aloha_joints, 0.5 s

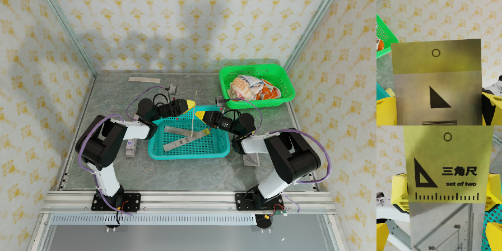R joints 22 95 30 80 -49 69, 302 -43 224, 30 94 17, 55 -2 -84, 92. L joints -24 108 50 74 51 -71, 341 -18 237, 17 -97 17, -55 5 83, 73. Camera -112 3 855, 50 -1 -87, 0 -100 0
[-0.413, 1.877, 0.866, 1.300, 0.898, -1.240, 0.79, 0.389, 1.660, 0.530, 1.388, -0.854, 1.206, 0.99]

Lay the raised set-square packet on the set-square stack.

[-0.413, 1.877, 0.866, 1.294, 0.898, -1.241, 0.73, 0.424, 1.681, 0.565, 1.327, -0.793, 1.168, 0.99]
